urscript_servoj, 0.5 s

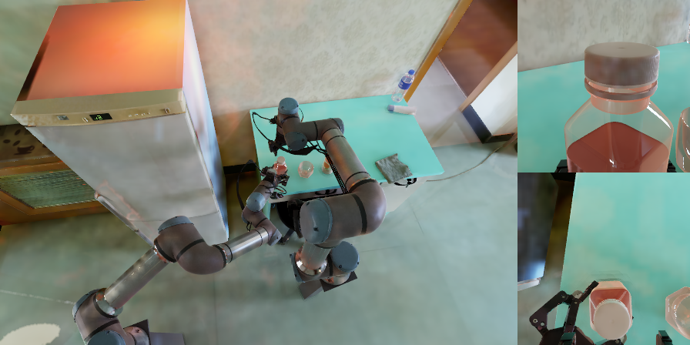R joints 80 -85 101 -106 -90 -185, 527 -406 235, 0 0 -100, -7 -100 0, 62. L joints 18 -19 56 -191 -68 -190, 529 -407 72, 62 -67 -41, -74 -68 0, 68. Camera -138 -43 1331, 47 -17 -86, -35 -94 0
servoj([1.3965, -1.4920, 1.7696, -1.8580, -1.5698, -3.2308]) # right
rq_move(73) # right
servoj([0.3191, -0.3400, 0.9775, -3.3334, -1.1914, -3.3093]) # left
rq_move(58) # left

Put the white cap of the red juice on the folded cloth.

servoj([1.4009, -1.4889, 1.7736, -1.8636, -1.5697, -3.2302]) # right
rq_move(74) # right
rq_move(172) # left
